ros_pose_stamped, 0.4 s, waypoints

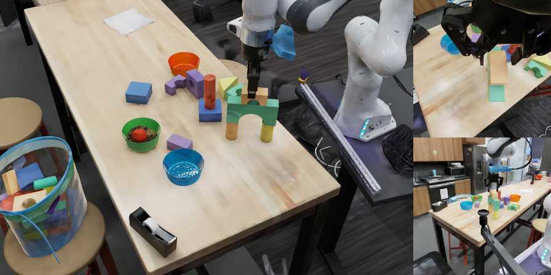R 428 54 196, 0 0 -100, -39 -92 0, 63. Camera 865 1011 986, -22 -69 -69, -96 30 0
pose: {position: {x: 0.4283, y: 0.0540, z: 0.1959}, orientation: {x: -0.980, y: 0.197, z: 0.000, w: 0.002}}
gripper: {position: 0.0633}

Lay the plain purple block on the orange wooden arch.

pose: {position: {x: 0.4864, y: 0.0257, z: 0.2165}, orientation: {x: -0.976, y: 0.218, z: 0.000, w: -0.001}}
gripper: {position: 0.0634}
